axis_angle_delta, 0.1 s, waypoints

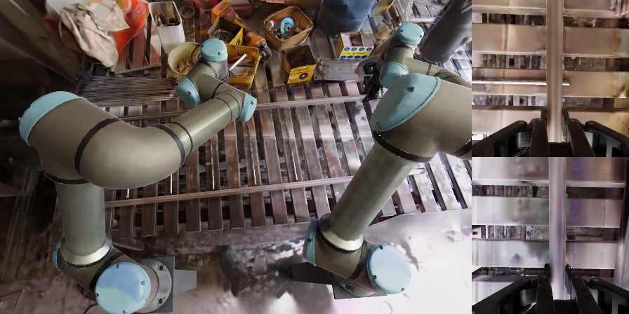R 629 -510 51, -1 -1 -100, 100 3 -1, 21. L 606 75 54, 0 0 -100, 100 3 0, 21. Camera 13 50 976, 39 -3 -92, -7 -100 0

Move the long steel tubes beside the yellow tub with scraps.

right position: 3.3 0.5 -1.4; rotation: 0.63 -0.66 0.41 0.3; gripper: 0.0
left position: 3.4 0.6 -1.3; rotation: -0.56 -0.02 0.83 0.5; gripper: 0.0
